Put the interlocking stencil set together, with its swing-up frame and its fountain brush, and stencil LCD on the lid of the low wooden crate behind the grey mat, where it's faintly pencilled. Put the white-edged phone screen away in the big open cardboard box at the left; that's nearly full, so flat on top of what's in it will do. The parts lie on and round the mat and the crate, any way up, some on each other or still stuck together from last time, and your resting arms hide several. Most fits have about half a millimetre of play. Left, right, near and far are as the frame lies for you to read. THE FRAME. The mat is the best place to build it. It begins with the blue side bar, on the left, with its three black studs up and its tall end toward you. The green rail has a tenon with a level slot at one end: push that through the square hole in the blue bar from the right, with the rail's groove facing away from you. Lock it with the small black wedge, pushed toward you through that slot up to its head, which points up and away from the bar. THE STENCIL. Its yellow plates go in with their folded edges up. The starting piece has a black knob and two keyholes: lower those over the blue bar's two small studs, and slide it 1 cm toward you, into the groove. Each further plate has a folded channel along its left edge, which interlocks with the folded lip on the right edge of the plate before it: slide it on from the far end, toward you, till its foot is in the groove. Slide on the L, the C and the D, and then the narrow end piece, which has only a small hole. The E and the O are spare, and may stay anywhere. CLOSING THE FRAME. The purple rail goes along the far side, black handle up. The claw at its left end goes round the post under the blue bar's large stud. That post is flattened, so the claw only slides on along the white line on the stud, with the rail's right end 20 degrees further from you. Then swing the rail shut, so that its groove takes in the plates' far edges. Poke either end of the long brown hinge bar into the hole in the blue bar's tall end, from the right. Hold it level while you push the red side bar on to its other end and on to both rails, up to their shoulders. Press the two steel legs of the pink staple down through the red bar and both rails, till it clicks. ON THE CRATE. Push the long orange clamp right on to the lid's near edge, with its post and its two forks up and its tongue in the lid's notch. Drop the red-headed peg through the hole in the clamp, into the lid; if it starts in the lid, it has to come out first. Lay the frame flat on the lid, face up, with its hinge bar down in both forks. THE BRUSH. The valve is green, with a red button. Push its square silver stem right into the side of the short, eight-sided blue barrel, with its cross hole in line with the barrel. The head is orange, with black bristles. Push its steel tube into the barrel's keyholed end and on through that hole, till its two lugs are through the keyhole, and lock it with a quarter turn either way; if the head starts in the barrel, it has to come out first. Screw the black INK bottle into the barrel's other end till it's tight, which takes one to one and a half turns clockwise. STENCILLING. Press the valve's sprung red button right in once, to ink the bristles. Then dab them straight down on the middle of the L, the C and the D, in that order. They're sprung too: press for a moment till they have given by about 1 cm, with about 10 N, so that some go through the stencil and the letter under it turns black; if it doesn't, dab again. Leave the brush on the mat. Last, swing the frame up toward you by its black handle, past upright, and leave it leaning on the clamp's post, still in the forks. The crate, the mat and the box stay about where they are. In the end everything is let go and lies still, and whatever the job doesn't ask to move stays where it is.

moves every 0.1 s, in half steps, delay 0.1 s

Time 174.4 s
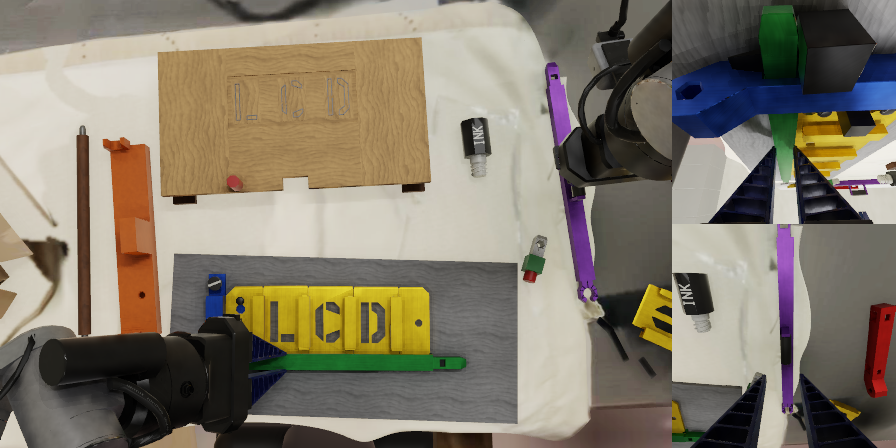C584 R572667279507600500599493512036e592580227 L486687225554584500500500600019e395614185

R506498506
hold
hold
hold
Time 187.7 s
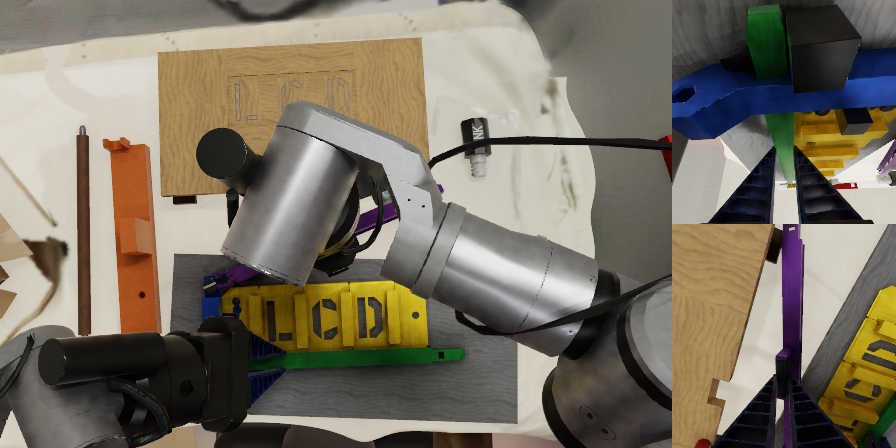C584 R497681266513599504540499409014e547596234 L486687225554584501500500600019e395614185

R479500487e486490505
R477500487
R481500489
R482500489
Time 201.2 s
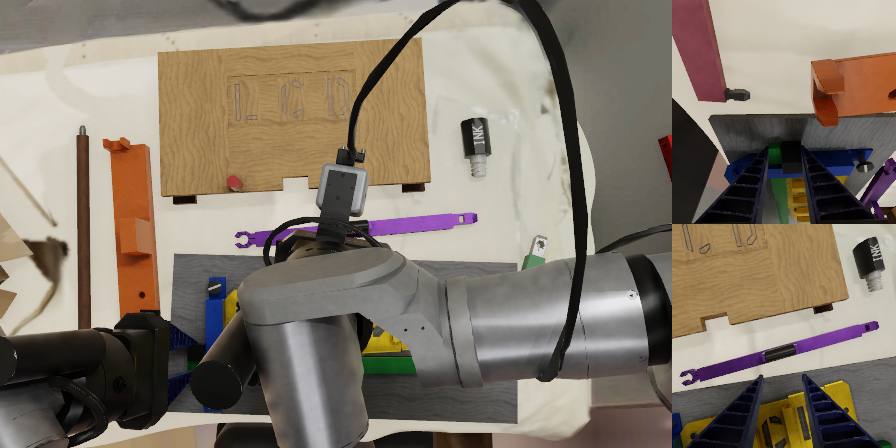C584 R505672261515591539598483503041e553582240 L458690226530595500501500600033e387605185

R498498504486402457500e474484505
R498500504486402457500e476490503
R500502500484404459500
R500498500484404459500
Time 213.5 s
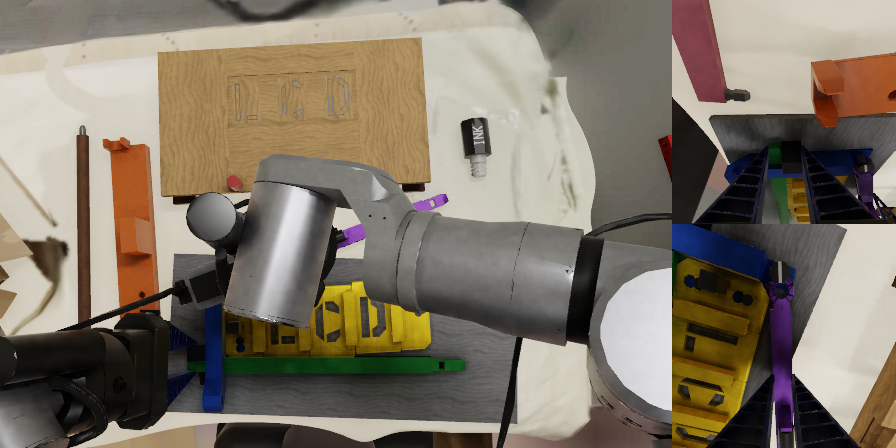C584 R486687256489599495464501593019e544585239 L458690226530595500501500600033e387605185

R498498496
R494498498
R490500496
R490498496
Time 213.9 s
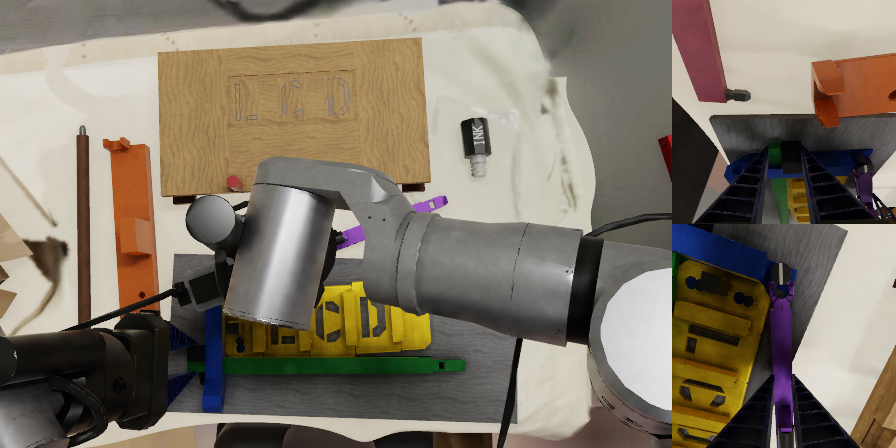C584 R485687256489599495465501594019e544585239 L458690226530595500501500600033e387605185

R490498496
R490498496
R488498495
R488498495
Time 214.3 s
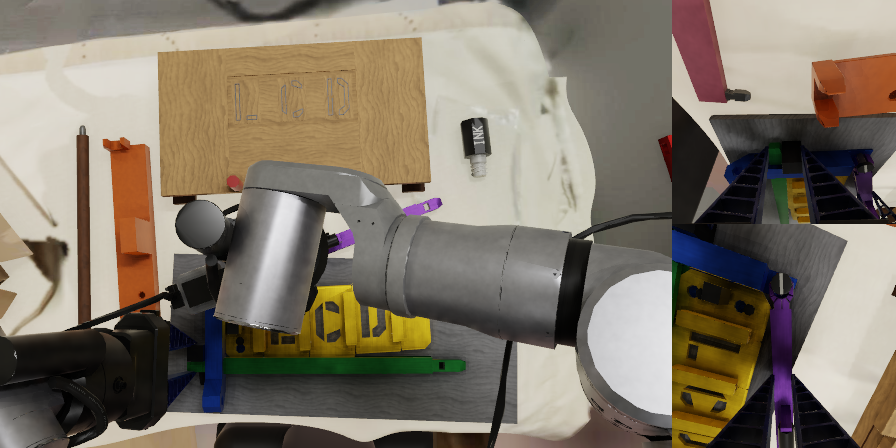C584 R484687255489599495464501593019e542585239 L458690226530595500501500600033e387605185

R492498496
hold
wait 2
R500498494500508498490
R503498488500516498490
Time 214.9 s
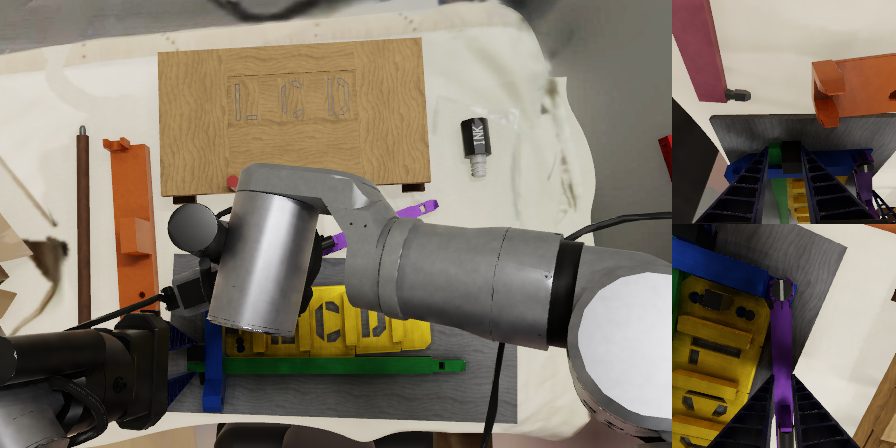C584 R483687254489599495466501594019e542585238 L458690226530595500501500600033e387605185

R500500492502510500490
R500500490502510502490
R503500488500516502490
R500500492500510500490
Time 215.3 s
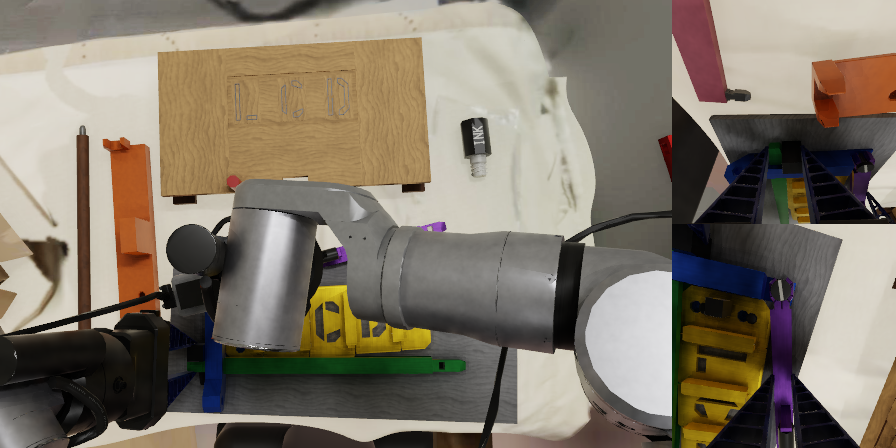C584 R483687252489599497476501597019e543585239 L458690226530595500501500600033e387605185

R500500490500512500490
R501500486500516500490
R500500490500510500490
R500500494500506500490
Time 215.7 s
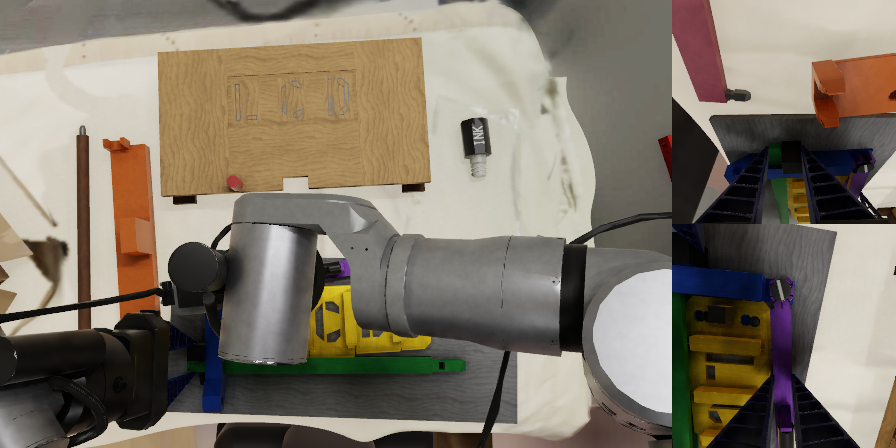C584 R484687250489599498486501599019e544585239 L458690226530595500501500600033e387605185

R500500494502508500490
R500500494502508502490
R500500494
R498500494500504500490
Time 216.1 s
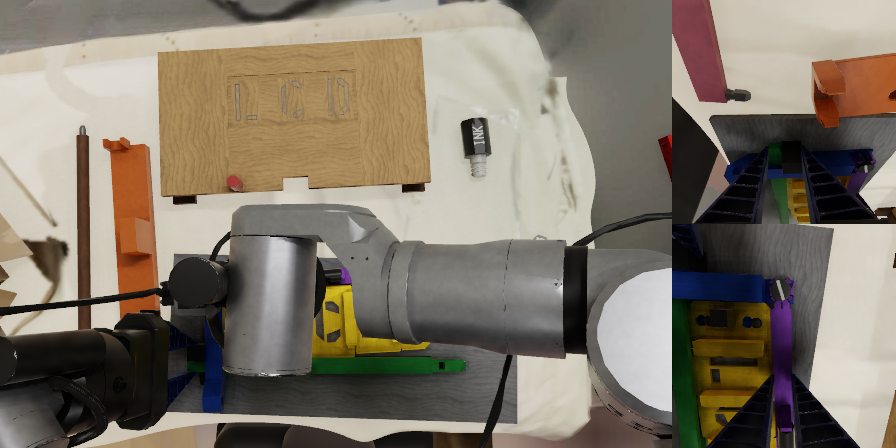C584 R484687249489599499491500600019e544585239 L458690226530595500501500600033e387605185

R498500494500506500490
R498500494500506500490
R500500494500506500490
R500500494500506500490
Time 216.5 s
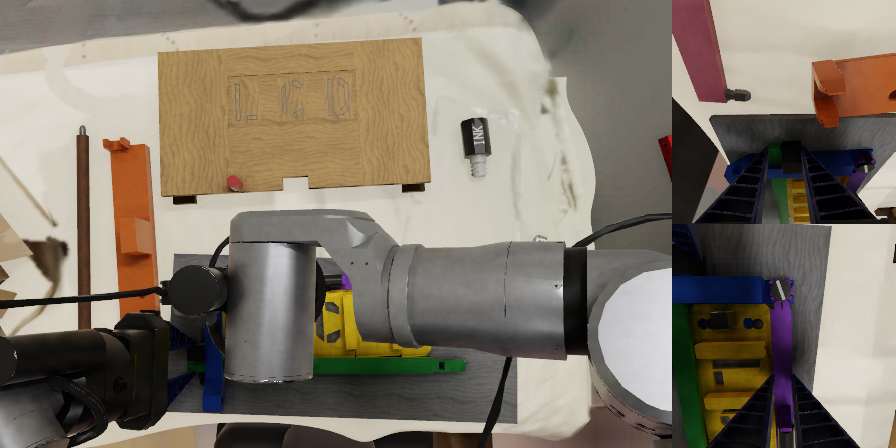C584 R484687248489599500496500600019e544585239 L458690226530595500501500600033e387605185

R498500494500506500490
R498500494500506500490e506510496
R500500494500506500490e506512496
R498500496
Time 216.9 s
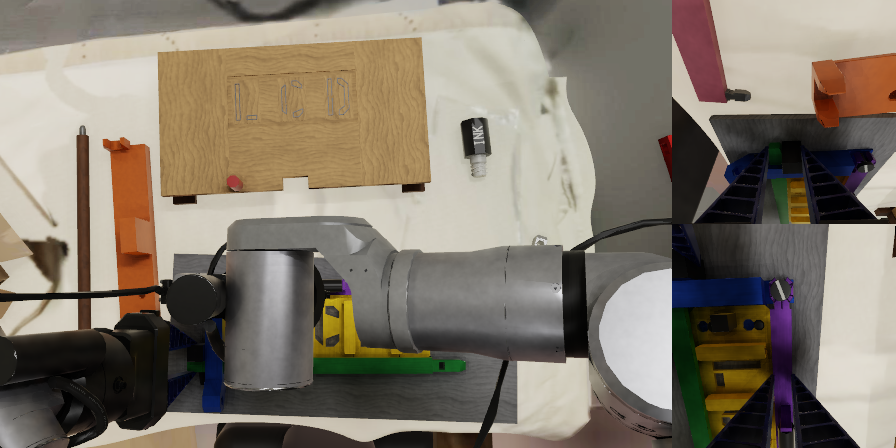C584 R484687248489599501500499600019e545586239 L458690226530595500501500600033e387605185

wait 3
R500500498
R502500498
R504500498
R504500498500502500490
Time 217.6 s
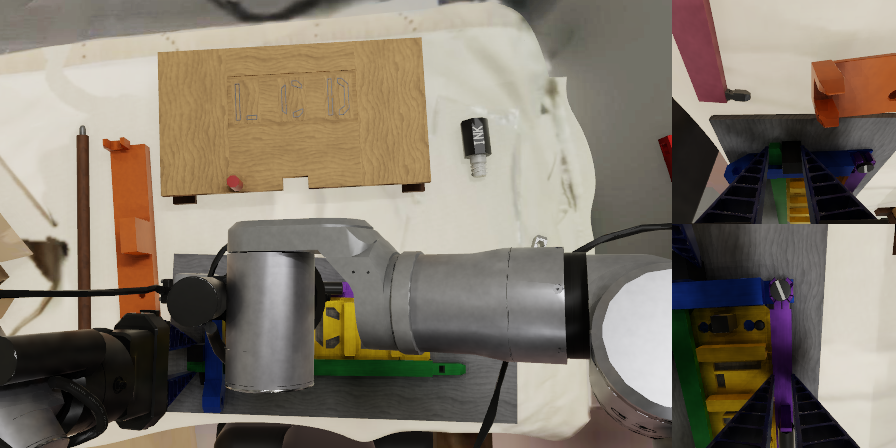C584 R484687247489599501501500600019e545586238 L458690226530595500501500600033e387605185

hold
hold
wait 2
R502500498500500500514
R502500498500500500512
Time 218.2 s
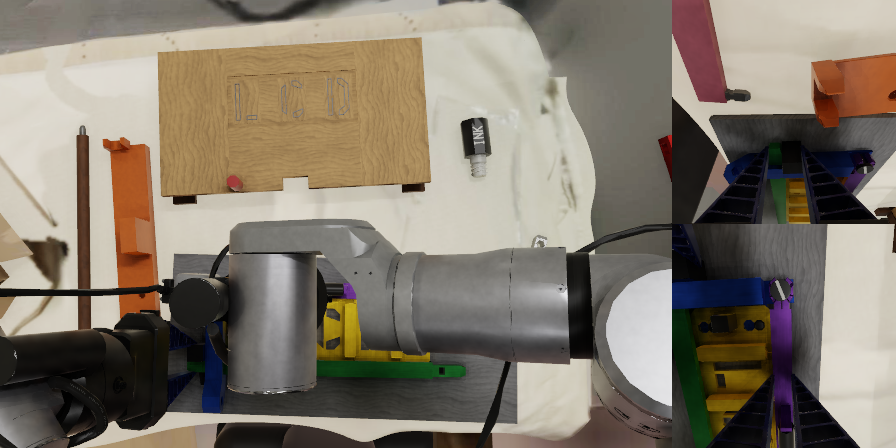C584 R484687247489599501502500600020e546586238 L458690226530595500501500600033e387605185

R500500500500500500509
hold
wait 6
R506472500 L500500500500500500514
R512442501 L500500500500500500514
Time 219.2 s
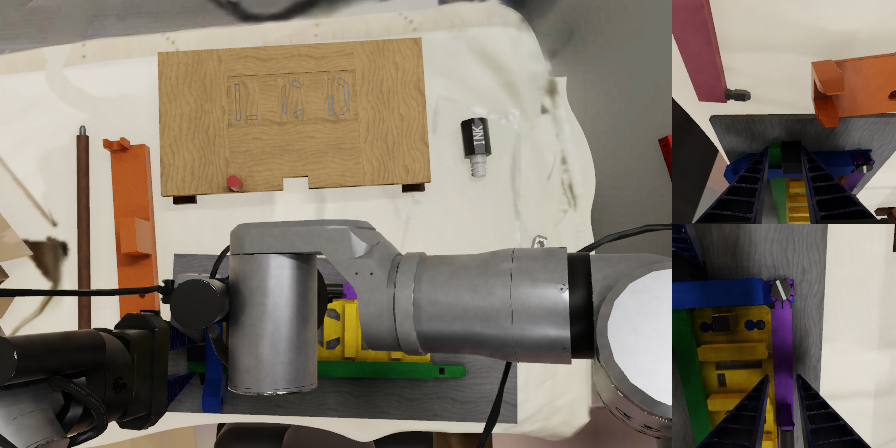C584 R485686247489599500502500600030e546585239 L458690226530595500501500600034e387605185

R508444504 L500500500500500500512
R530464507500508500514 L496492500
R556474511500516500514 L494484500
R567474517500518498508 L492478500
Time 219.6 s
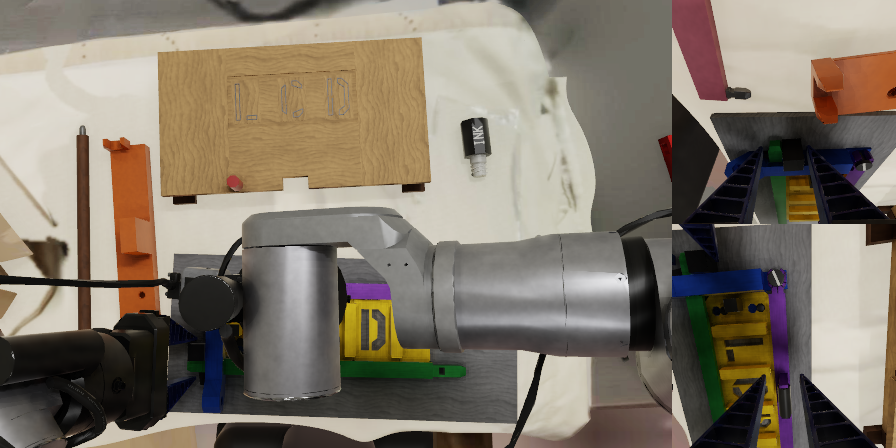C584 R490677248489599501507500600040e552580241 L458688226530595500501500600045e386604185

R540482506500510500500 L494486498
R542488508500512500500 L490480500
R556488511500516498500 L488470497
R569486517500520498500e561496489 L486464499
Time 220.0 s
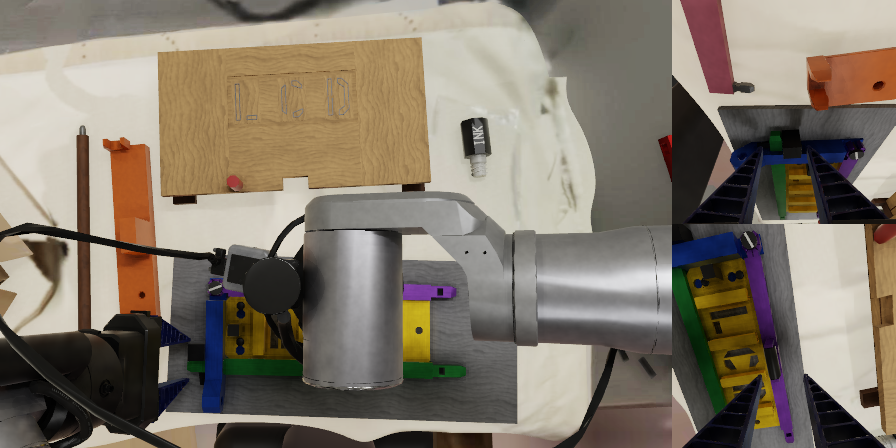C584 R501673251490599503518499598044e562577240 L456684226530595500501500600045e384601185

R544490506500512500500e543502490 L490476498
R544492508500512500500 L494492500506520500491
R556492511500516500500 L498500498512542501491
R569492517500520498500 L498500502516548501494
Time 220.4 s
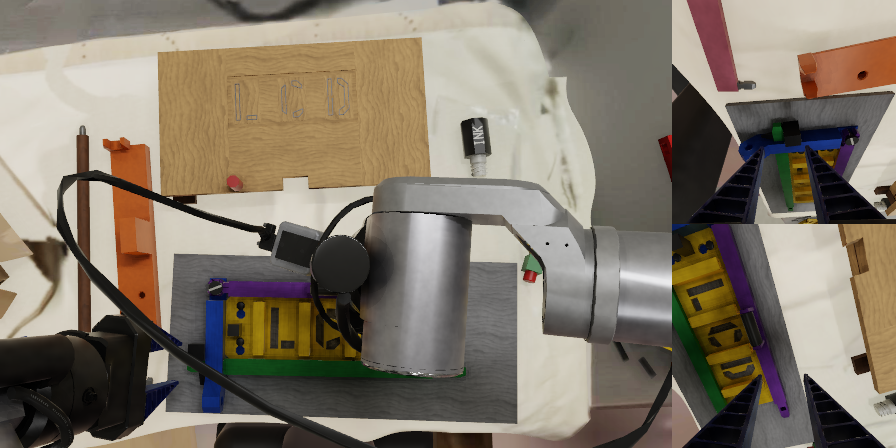C584 R512671254491599504529499596044e572575238 L455680226530595500512497599040e382598185

R544494508500512498500 L498500502510530500500
R544496508500512500500 L498500500510530500500
R558498511500516500500 L498500500514544501500
R571498517500522498500 L498500500516550501500e502500506
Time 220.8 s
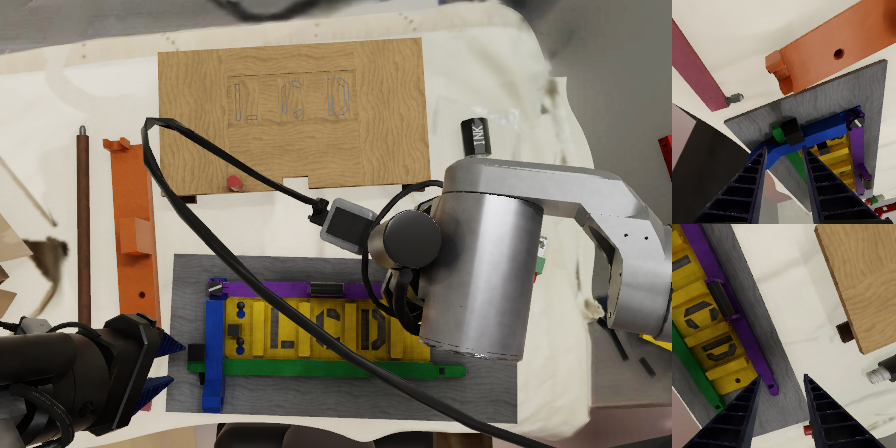C584 R526670257493600505541498591044e582573235 L455680226530595500544486589037e382596188

R544498508500514500500e533504482 L498500502510530500500e502502502
R544500510500512500500e533504480 L498500500508530500500
R558500511500516500500 L498500500514544501500
R571500517500520500500 L498500504516548501500
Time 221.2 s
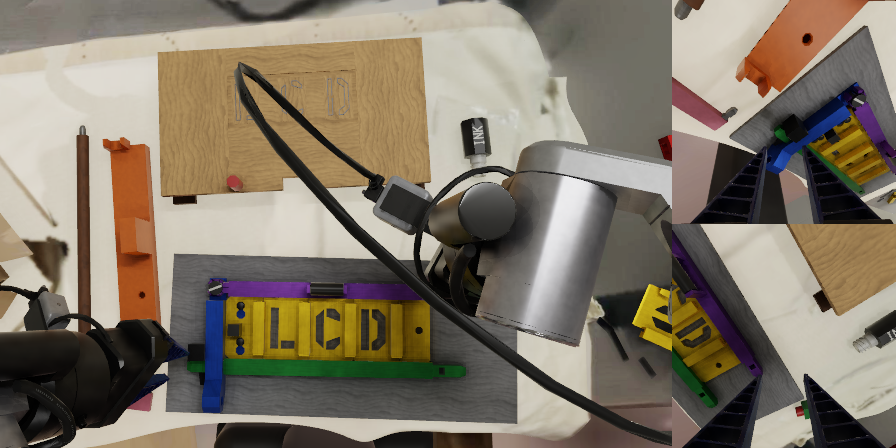C584 R535670259493600506550498587044e589572231 L455680226530595500565480574037e382596189

R546500510500514500500 L498500502510532500500
R545500512502514498500 L498500502510530500500
R557500515502518500500 L498502500514544501500
R573502518500520500500 L500500500516548501500
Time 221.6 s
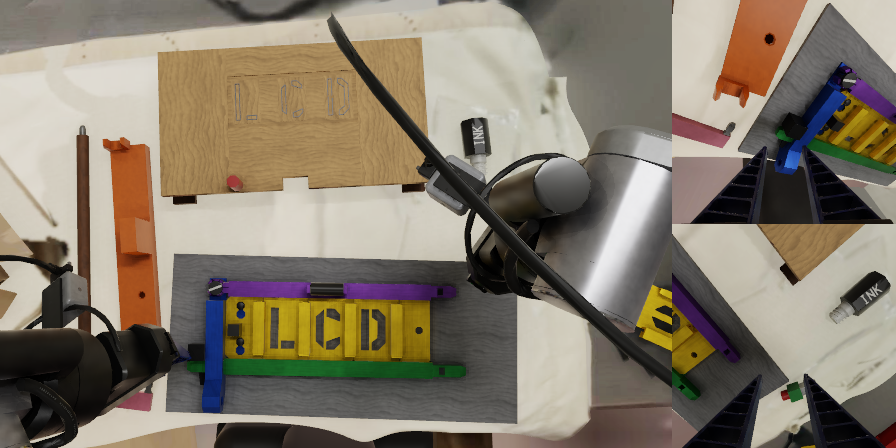C584 R546670262494600507560497580044e595570227 L455680226530595500583474549037e382594191

R547500512500514500500 L498500502510530500500
R547500512502514498500 L486492505512512505500
R557500515502518500500 L471484511518504507500
R573500518500522500500 L470480507520504507500e480476467
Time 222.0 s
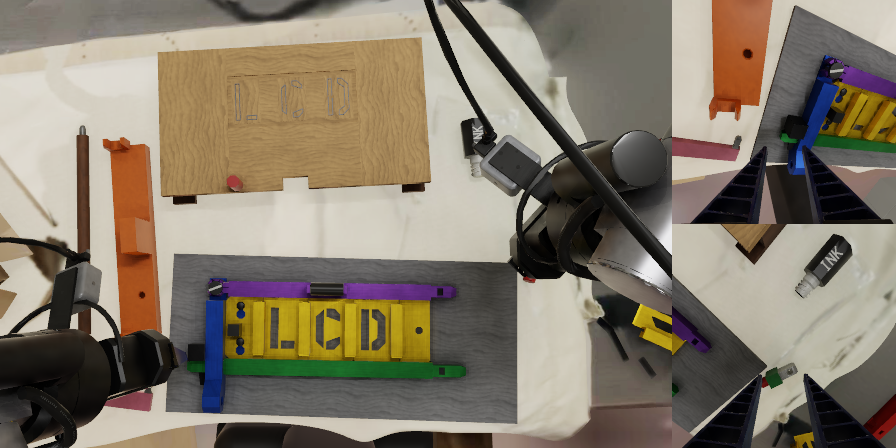C584 R560670266496600509570497571044e600569222 L452679227528596506591472529037e380591191

R547500512500514500500 L480488503514502505500e489488475
R547502512502512500500e515506481 L480490503514502505500
R559502515502516500500e519506479 L471486511518504507500
R575502518502522498500 L470484509520504509500
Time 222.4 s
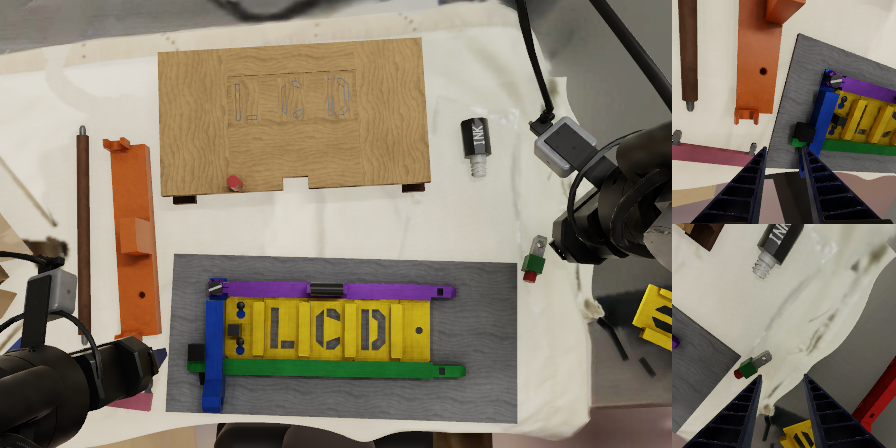C584 R569670268496599510577497564044e604568219 L448676229525596516593472524037e378588187

R545500512500514500500 L480490505512502507500
R547502512500514500500 L482494503512502507500
R559504515502518500500 L473494513518502509500
R575506518502520498500 L471494511520504509500
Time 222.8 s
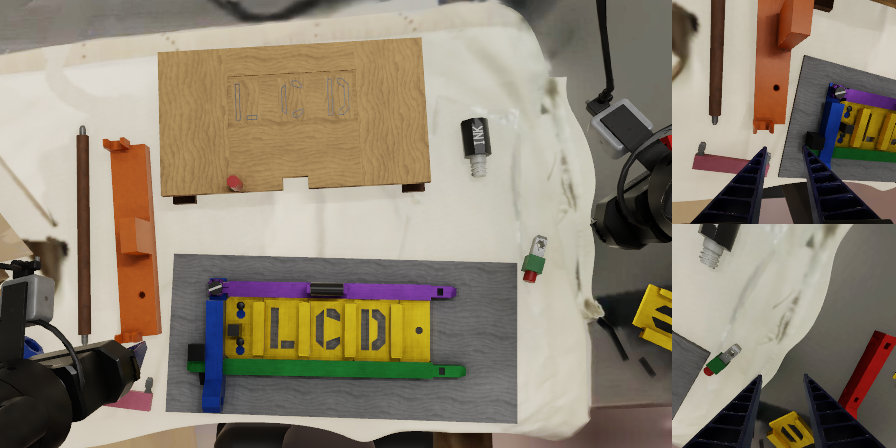C584 R581670271498599511584496554044e606568216 L443674231519594527595475519037e376584183

R547504512502514500500 L482496507512502505500
R547504512502514500500 L482500505510502506500
R559506515502518500500 L473502517518502511500
R575508518502522500500 L471504515519502511500
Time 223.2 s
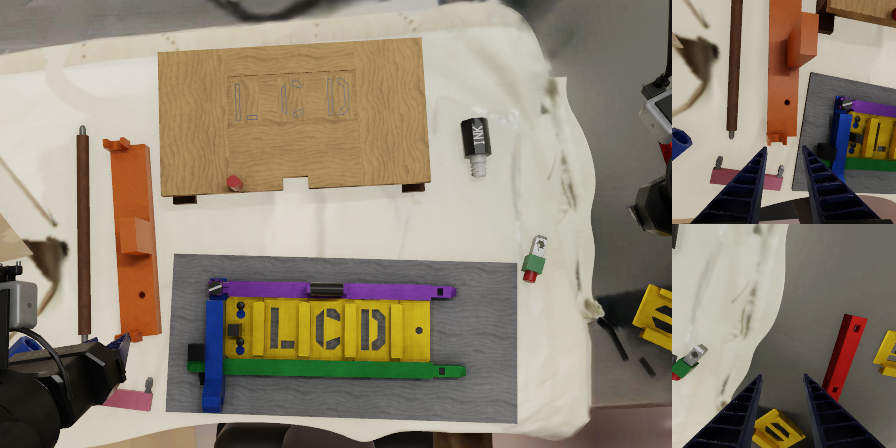C584 R592672274499599512590496544044e607568214 L438673235515591538597478514037e375582180

R550504510502514500500 L484506505510502506500
R547506512502514500500 L484510507510502506500
R557508517502516500500 L475512519518502509500
R573508518502520500500 L473518517518500511500
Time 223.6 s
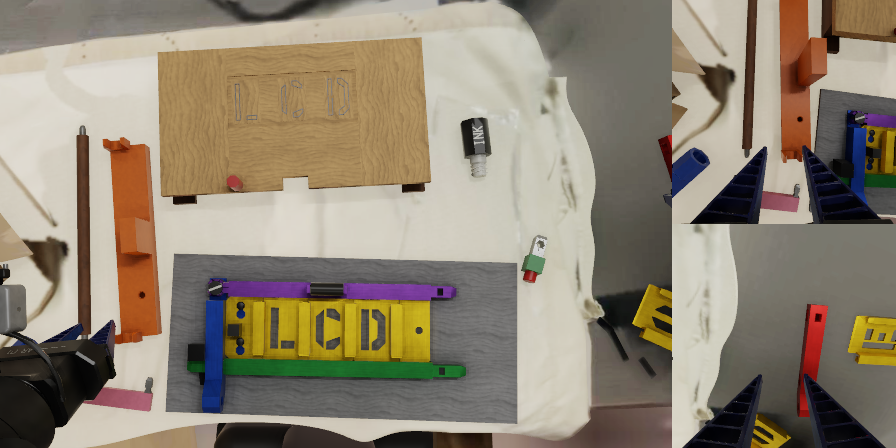C584 R604673277500599514594496533044e607570214 L433674238510587548598483510037e375584176

R548506510502514500500 L482514509510500508500e507522476
R520502503500506500500e498514498 L477518515512500511500
Re500512498 L471522529519502513500
L473526521518502511500
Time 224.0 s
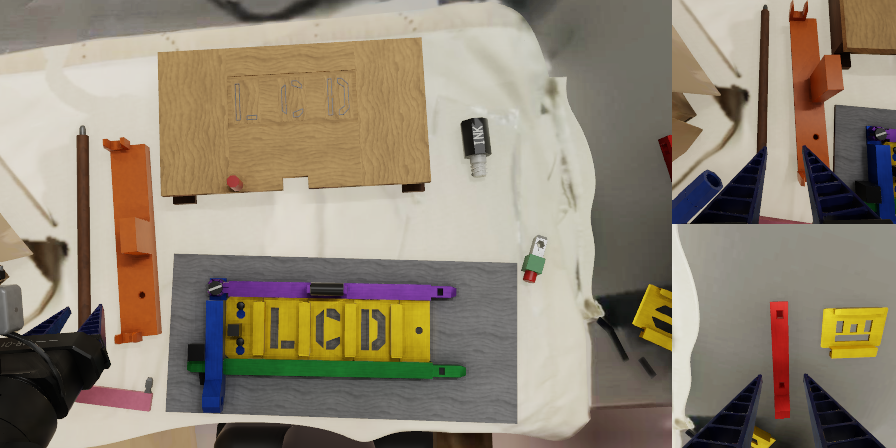C584 R612674279501599514597495526044e607573214 L429677243504581559599490507037e377589171

L477524513512500511500
L483520511508498508500
L485516511508500506500
L488512507508500506500
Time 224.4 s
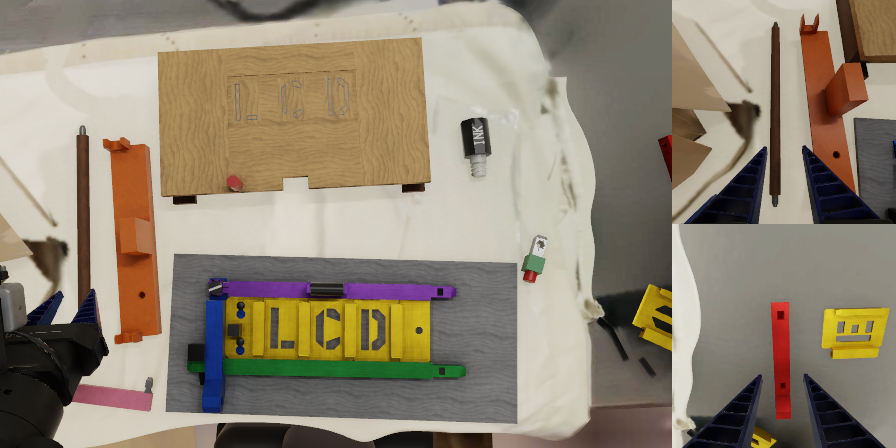C584 R611674279501599514597496526044e607573214 L425681248499575567600496506037e380595167

L490512506506500504500
L490512506504500504500
L488510505504500504500
L492510506506500504500
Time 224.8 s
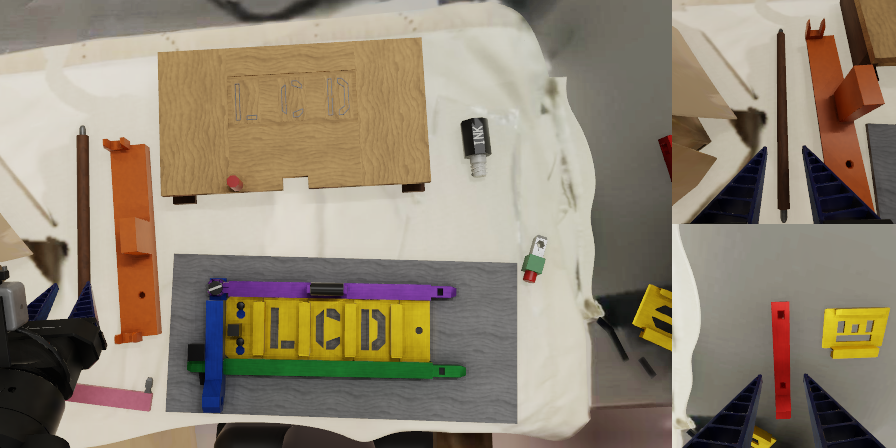C584 R611674279501599514597496526044e607573214 L423683249497572569600499505037e381597166

L494508504
L498506498
hold
hold
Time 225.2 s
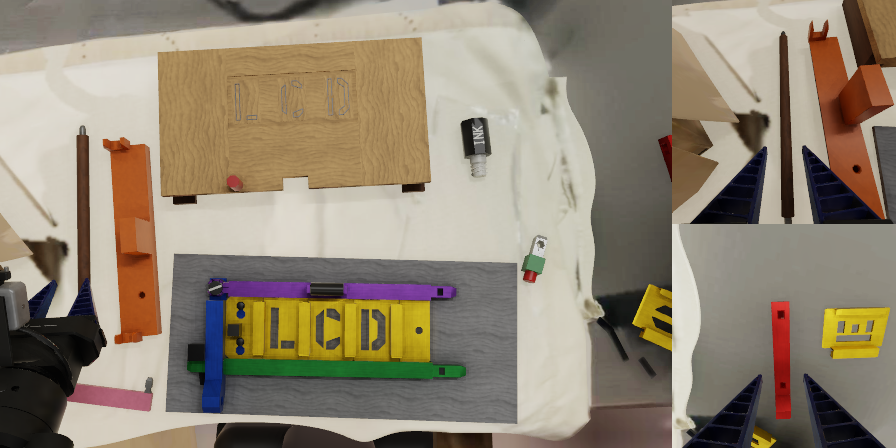C584 R611674279501599514597496526044e607573214 L422684250496570571600500505037e382599165

hold
L499516512
L499528522
L499522524
L499518520
L501516518
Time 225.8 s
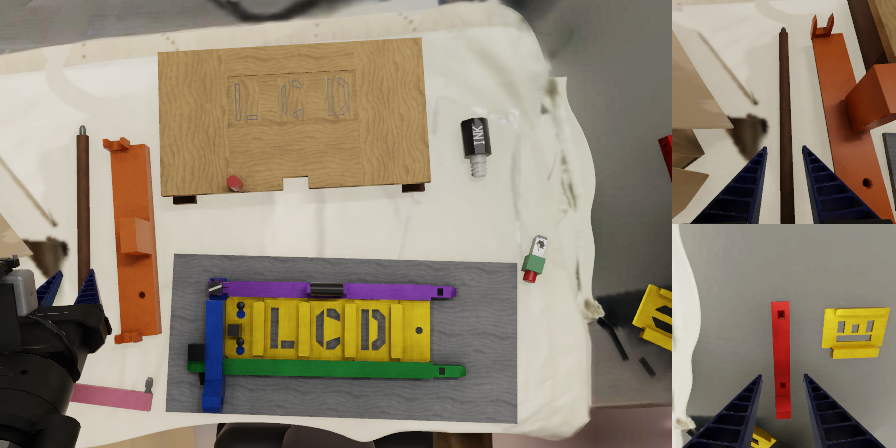C584 R611674279501599514597496526044e607573214 L422689254496571571600500506037e384602167

L499514516
L499510514
L499510512
L499510512
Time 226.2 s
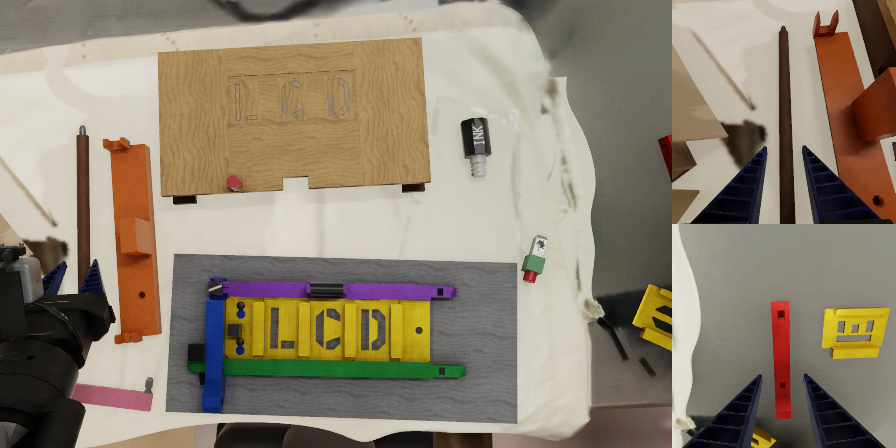C584 R611674279501599514597496526044e607573214 L422691256496571571600500506037e385604169

L499508512
L499508512
L502504506500500500463
L500502502498500500463
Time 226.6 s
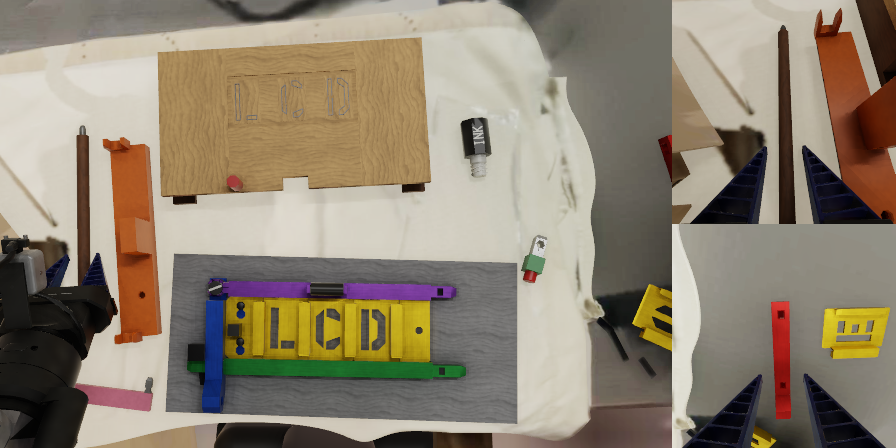C584 R611674279501599514597496526044e607573214 L422693258496571571600500506030e386605170

L500500502500500500478
L500498502500500502488
L500500500500500500488
L502498502500502500488
